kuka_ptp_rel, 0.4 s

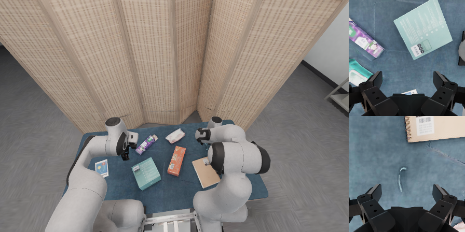R joints -13 8 2 -142 0 150 116, 472 -335 96, 1 0 -100, -15 99 0, 85. L joints -1 -40 0 -154 1 113 45, 330 248 295, -1 1 -100, -100 2 1, 85. Camera -78 -17 1147, 63 -4 -77, -6 -100 1

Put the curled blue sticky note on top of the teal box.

R: PTP_REL {A1 -0.02, A2 0.17, A3 -0.01, A4 0.11, A5 0.05, A6 0.09, A7 -0.01}
